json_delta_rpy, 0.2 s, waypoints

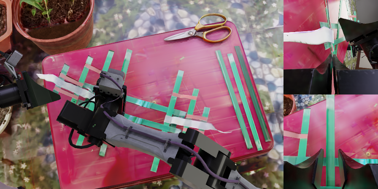R 334 71 78, 87 -27 -41, -29 -96 2, 28. L 309 244 99, 38 -88 -29, -22 -39 89, 2. Camera 31 8 1036, 28 0 -96, -1 -100 0

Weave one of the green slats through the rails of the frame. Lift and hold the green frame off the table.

{"right": {"position": {"x": 0.0, "y": -0.1, "z": -0.1}}, "left": {"position": {"x": 0.0, "y": 0.1, "z": -0.2}, "rotation": {"roll": 0.1, "pitch": 0.0, "yaw": 0.0}, "grip": 0.00}}
